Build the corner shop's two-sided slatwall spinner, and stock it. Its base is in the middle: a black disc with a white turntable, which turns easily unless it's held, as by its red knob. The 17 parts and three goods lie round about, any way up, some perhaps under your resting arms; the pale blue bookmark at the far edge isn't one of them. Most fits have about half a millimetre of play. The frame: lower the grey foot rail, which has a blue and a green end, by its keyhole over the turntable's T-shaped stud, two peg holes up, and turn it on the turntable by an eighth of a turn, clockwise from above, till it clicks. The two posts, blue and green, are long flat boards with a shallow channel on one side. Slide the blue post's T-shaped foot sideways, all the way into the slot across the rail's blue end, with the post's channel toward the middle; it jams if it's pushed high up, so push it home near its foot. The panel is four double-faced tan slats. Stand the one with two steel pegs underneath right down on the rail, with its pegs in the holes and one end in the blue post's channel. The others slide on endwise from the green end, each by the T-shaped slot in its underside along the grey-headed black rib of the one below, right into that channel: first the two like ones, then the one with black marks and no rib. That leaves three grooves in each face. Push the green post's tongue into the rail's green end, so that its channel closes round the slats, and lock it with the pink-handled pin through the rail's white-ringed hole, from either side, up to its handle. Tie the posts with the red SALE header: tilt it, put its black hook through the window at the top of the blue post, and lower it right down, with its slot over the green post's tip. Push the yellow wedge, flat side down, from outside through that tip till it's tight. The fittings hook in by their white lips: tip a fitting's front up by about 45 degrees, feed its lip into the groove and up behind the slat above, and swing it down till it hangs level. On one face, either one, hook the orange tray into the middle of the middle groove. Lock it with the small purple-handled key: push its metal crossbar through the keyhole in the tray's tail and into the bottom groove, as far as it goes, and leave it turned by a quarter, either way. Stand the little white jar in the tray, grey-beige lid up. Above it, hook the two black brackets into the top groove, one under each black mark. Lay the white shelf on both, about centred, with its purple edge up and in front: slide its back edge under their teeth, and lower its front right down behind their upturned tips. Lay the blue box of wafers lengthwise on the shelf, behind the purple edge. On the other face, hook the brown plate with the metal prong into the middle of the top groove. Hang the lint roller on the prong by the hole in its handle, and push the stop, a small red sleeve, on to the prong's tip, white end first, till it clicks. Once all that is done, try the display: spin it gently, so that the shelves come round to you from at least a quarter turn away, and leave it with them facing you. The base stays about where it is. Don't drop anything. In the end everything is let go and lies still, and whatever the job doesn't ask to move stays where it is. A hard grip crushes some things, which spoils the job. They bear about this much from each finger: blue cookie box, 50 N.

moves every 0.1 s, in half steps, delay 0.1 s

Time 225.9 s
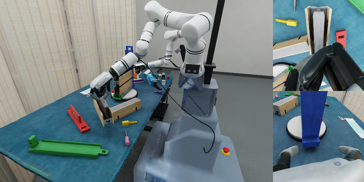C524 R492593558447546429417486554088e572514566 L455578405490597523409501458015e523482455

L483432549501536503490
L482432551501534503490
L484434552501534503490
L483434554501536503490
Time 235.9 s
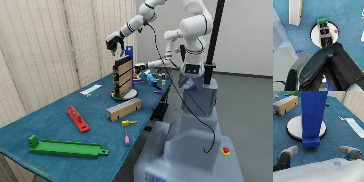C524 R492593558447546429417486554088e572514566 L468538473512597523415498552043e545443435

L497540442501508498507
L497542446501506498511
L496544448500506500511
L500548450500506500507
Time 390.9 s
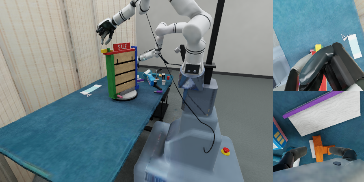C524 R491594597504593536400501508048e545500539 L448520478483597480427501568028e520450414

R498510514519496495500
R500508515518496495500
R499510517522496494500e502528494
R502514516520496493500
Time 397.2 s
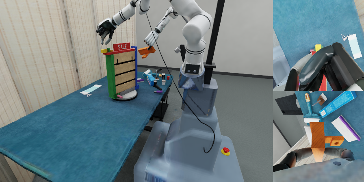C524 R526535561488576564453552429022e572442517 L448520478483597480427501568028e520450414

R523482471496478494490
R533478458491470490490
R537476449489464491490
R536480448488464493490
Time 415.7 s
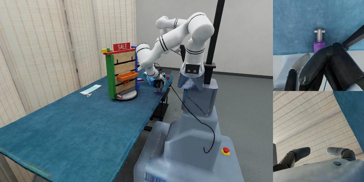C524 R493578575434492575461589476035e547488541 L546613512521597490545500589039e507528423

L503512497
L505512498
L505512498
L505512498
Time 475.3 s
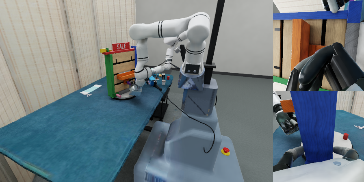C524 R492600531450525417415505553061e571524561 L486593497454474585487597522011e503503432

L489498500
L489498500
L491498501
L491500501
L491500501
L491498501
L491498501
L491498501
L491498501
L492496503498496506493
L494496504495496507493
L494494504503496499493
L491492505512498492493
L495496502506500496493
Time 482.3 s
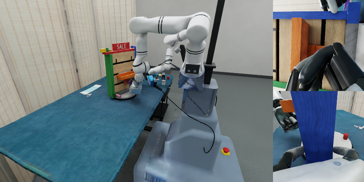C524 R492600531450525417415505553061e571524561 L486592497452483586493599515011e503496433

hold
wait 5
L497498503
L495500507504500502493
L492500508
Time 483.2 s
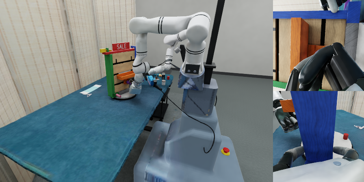C524 R492600531450525417415505553061e571524561 L485592498452483586492598516011e503496433

L495500507
L497498503
hold
hold
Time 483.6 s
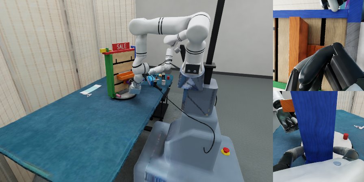C524 R492600531450525417415505553061e571524561 L484592498452482586492598517011e503497433

hold
L497498503501500503493
L496498505
L495498507
L495498507504500502493
L496498505
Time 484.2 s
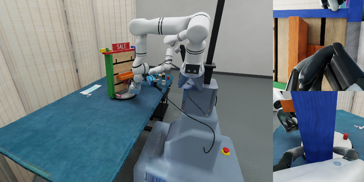C524 R492600531450525417415505553061e571524561 L484593499452481586491598517011e503498433

L498498506
L498498506
L498498504
L498498504
L498498504
L498498504
L498498504
L497498503
L498498504
L498498504
L498498504
L498498504
L498498504512498492493
L499500502522498484493
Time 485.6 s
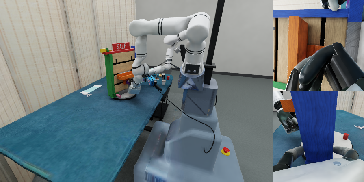C524 R492600531450525417415505553061e571524561 L484593499452480585492598519011e503499431

L499500502526500481493
L499500502526500481493
L497498501524500480493
L497498501524500480493
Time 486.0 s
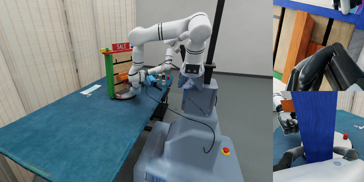C524 R492600531450525417415505553061e571524561 L484593499447473581507593536011e501508422

L497498501524500480493
L497498501524500480493
L497500501526500481493
L497500501526500481493
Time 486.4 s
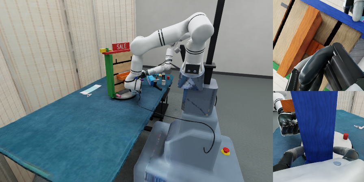C524 R492600531450525417415505553061e571524561 L484593499443469576522583551011e503519418

L497498503524500480493
L497498503524500480493
L497500501515498491493
L497500501
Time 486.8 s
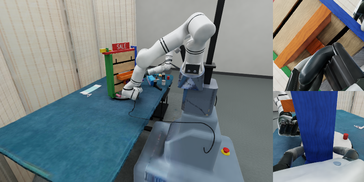C524 R492600531450525417415505553061e571524561 L484593499438466571534569564011e508531416

L496500500
L495500502
L495500502
L496500500
L496500500
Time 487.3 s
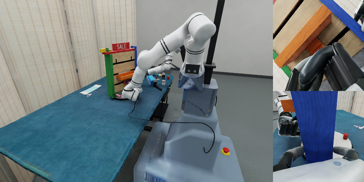C524 R492600531450525417415505553061e571524561 L484593499438465570534569564011e509532416

L496500500
L496500500
L495500502
L495500502
L496500500
L496500500
L497500501500500500520
L499500502500500500520
L499500502500500500510
L509508499498502499505
L509510499
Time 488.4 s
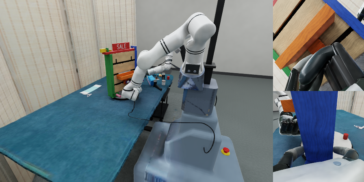C524 R492600531450525417415505553061e571524561 L483591499438463569533568566020e509532416

L507510499
L508510497
L505508498
L503506499
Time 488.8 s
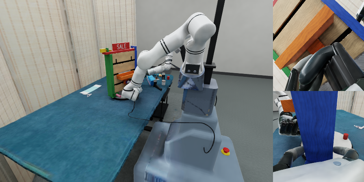C524 R492600531450525417415505553061e571524561 L483592499438464569533568565020e509533416

L503504499
L503504499
hold
hold
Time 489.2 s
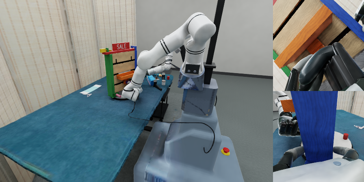C524 R492600531450525417415505553061e571524561 L484592499438464570534568565020e509533416

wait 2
L517510481
L534520460
L530516452495500502500
L515506454491502505500
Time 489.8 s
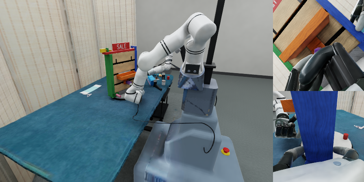C524 R492600531450525417415505553061e571524561 L489595494439464571533569564020e509532413

L493496460481502514500
L482490466472504519500
L473484477470504520500
L477488482471506522500
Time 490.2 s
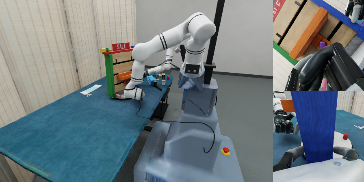C524 R492600531450525417415505553061e571524561 L488595487444469577527581552020e503521411

L482492486471506522506
L482494490473506523506
L485494496473508523507
L485496496473508523506
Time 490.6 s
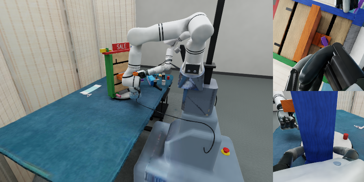C524 R492600531450525417415505553061e571524561 L485594484453478585514593533023e499506415

L486496498474508524506e500446515
L487498499474508524505e502450516
L489498504476508525507
L491498507476510525506
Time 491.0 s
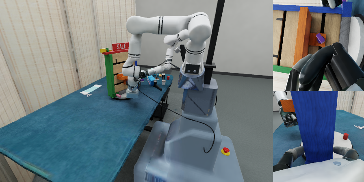C524 R492600531450525417415505553061e571524561 L483594483463487592498599513027e499496420

L491500507478508525507
L490498509479508528506
L494502508478508525507
L501502509480510526506
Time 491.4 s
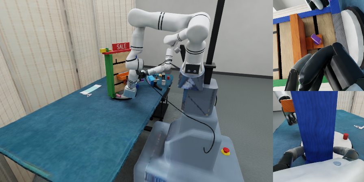C524 R492600531450525417415505553061e571524561 L481594485472496596479598498032e503489430

L502502510481510529506
L502500510483508530505
L508498512485508530500
L511496509486510533500
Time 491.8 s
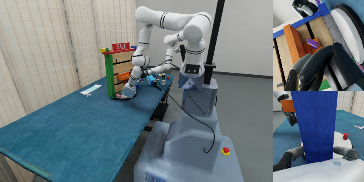C524 R492600531450525417415505553061e571524561 L482595486478504598458590487035e514488447

L522488505488510534500
L530480500489508535500
L522486501493506521500
L506496502498502506500
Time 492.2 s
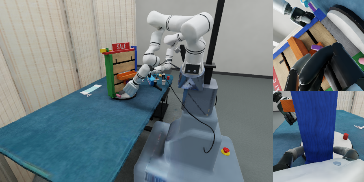C524 R492600531450525417415505553061e571524561 L486593487483509598438577482035e529492462

L498496504
L499498502
hold
hold
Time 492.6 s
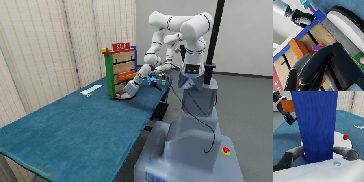C524 R492600531450525417415505553061e571524561 L486592487483509598437576482035e532492463

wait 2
L496500520
L495500533
L497500533
L496502524
L496504520
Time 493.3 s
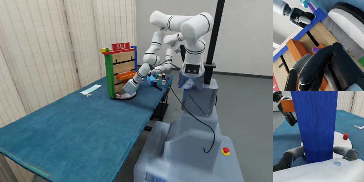C524 R492600531450525417415505553061e571524561 L485592492483509598437576482035e533491464

L498504519
L500504515
L502504510
L501504509
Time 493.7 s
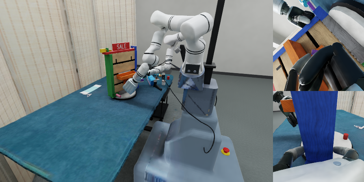C524 R492600531450525417415505553061e571524561 L484592496483508598437576483035e534491464

L500504511
L501504513
L501504507500502500462
L504504502500502500462
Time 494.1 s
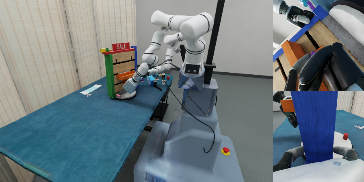C524 R492600531450525417415505553061e571524561 L484592498483508598437576483032e535491465

L503504499500500500477
L503504499500500500477
L503504499498500499477
L503504499
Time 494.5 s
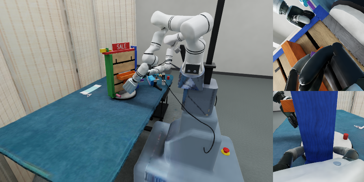C524 R492600531450525417415505553061e571524561 L484592498483508598437576483029e535492465

hold
hold
hold
L500500500511500490490
L499498502525502478490
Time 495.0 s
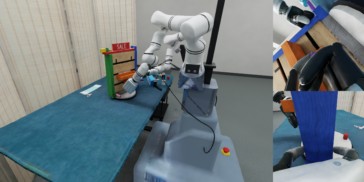C524 R492600531450525417415505553061e571524561 L484593498483507598438577484028e533492463

L499498502528502475490
L500498500526500474490
L498498499526500474490
L498498499528500475490
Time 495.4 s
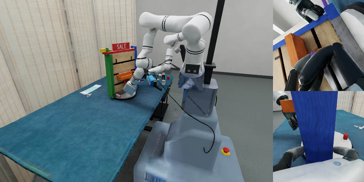C524 R492600531450525417415505553061e571524561 L484593498484492598453588500028e516493451

L496498498528500475490
L496498498526500476490
L495498496526500476490e470542443
L495498496527500477490
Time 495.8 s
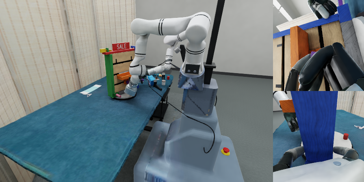C524 R492600531450525417415505553061e571524561 L484593498480476595471594517028e506500437

L498498499527502477490
L498498499527502477490
L498498499516502487490
L500496500505500498490
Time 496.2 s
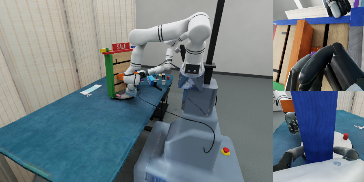C524 R492600531450525417415505553061e571524561 L484593498475464590487593534028e503510428

hold
hold
hold
hold
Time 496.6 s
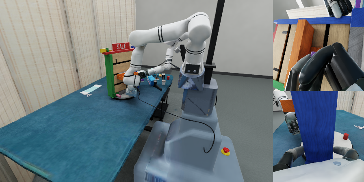C524 R492600531450525417415505553061e571524561 L484593498475463589488593535028e503511428

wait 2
L500498500502500501520
L502500501502500501520
L501500503500500500515
L500504500498500499505
hold
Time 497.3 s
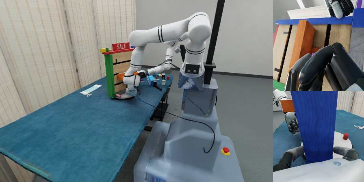C524 R492600531450525417415505553061e571524561 L484592498476462589487592536036e503511428

L499504497
L496504498
L498504499
hold
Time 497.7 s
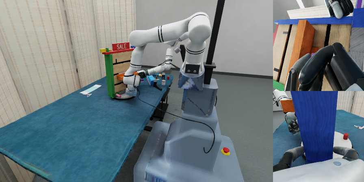C524 R492600531450525417415505553061e571524561 L484592499476462589487593536036e503511427

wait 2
L507512473
L515524445
L514520438502498494500
L507504449506498492500
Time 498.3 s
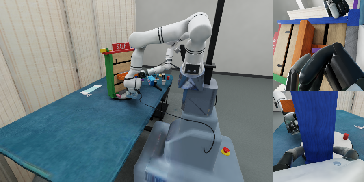C524 R492600531450525417415505553061e571524561 L486596492475463589488593535036e502513424

L494482454509494484500
L479468452511490479500
L480464455516490474500
L481468457519490471500
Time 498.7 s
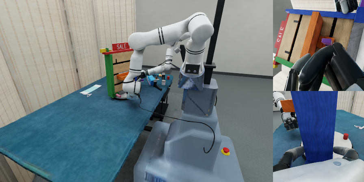C524 R492600531450525417415505553061e571524561 L484592482465461585499591541036e501514417

L483472464519490471500
L486474468519490471500
L488476473520492469506
L489480476518492469506
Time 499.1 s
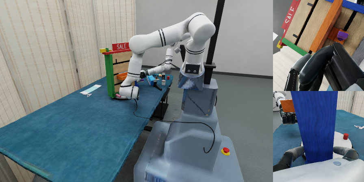C524 R492600531450525417415505553061e571524561 L481587474449460576516583554037e501517409

L492484479518492469507
L492484479518490469506
L493486482520492469507
L493486486521492467506
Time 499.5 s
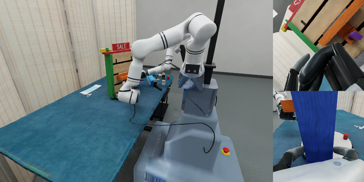C524 R492600531450525417415505553061e571524561 L479584470434466567530569565041e503522404

L495486487521492467507
L492486488519492467506
L492490488518492469506
L494490489520492469506
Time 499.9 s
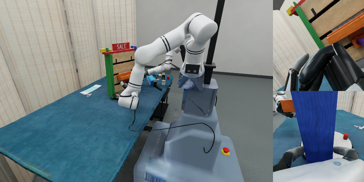C524 R492600531450525417415505553061e571524561 L477582467423476559541551576045e505527401

L493490491519492467507
L492490492519494467506
L491490492518494469506
L493492491518492469505
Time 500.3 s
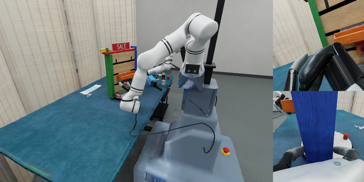C524 R492600531450525417415505553061e571524561 L475581465415490552547529583049e508532398

L492490492519492467506
L493492495519492467506
L492492494518492469507
L492494494519494467506
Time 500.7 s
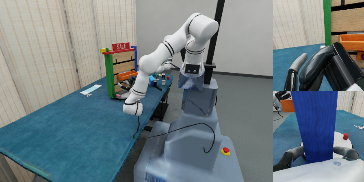C524 R492600531450525417415505553061e571524561 L474580463412505547547506588052e510534397

L492494494519494467506
L491494496519492467506
L491496496517492466507
L493496497517494466506
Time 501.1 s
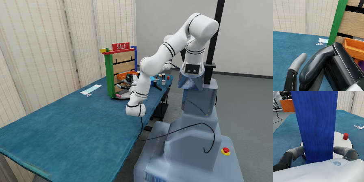C524 R492600531450525417415505553061e571524561 L472580463413523544541483590056e511536396

L491496496517494466506
L488496497517492466505
L488496497517494466506
L488496497516494468506
